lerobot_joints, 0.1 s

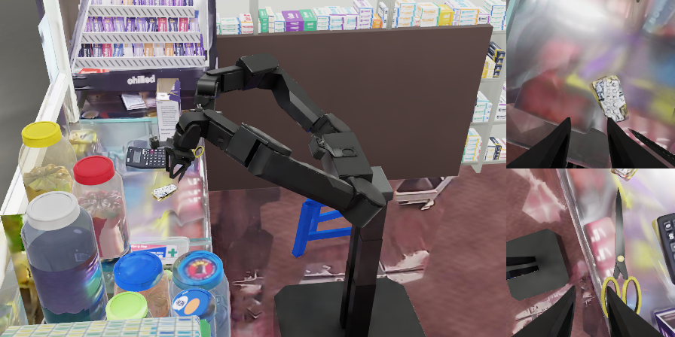R joints -127 37 109 -80 -123 31 76, 579 -130 91, 14 42 -90, 95 -31 0, 32. L joints 126 -9 -109 64 116 69 -76, 690 92 105, 41 11 -90, 31 -95 2, 36. Torso joints 120. Base. Camera 599 1620 1151, -9 -82 -56, -99 11 0
{"right_j1.pos": -126.9, "right_j2.pos": 37.3, "right_j3.pos": 108.8, "right_j4.pos": -79.9, "right_j5.pos": -123.4, "right_j6.pos": 31.3, "right_j7.pos": 75.5, "right_grip.pos": 32, "left_j1.pos": 125.5, "left_j2.pos": -9.1, "left_j3.pos": -108.6, "left_j4.pos": 64.4, "left_j5.pos": 116.0, "left_j6.pos": 68.6, "left_j7.pos": -76.3, "left_grip.pos": 36, "t1.pos": 120.0, "forward.pos": 0.0, "left.pos": 0.0, "turn_left.pos": 0.0}

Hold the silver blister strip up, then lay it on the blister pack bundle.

{"right_j1.pos": -126.9, "right_j2.pos": 37.3, "right_j3.pos": 108.8, "right_j4.pos": -79.9, "right_j5.pos": -123.4, "right_j6.pos": 31.3, "right_j7.pos": 75.5, "right_grip.pos": 33, "left_j1.pos": 126.0, "left_j2.pos": -9.6, "left_j3.pos": -108.7, "left_j4.pos": 65.4, "left_j5.pos": 116.1, "left_j6.pos": 68.7, "left_j7.pos": -76.6, "left_grip.pos": 37, "t1.pos": 120.0, "forward.pos": 0.0, "left.pos": 0.0, "turn_left.pos": 0.0}
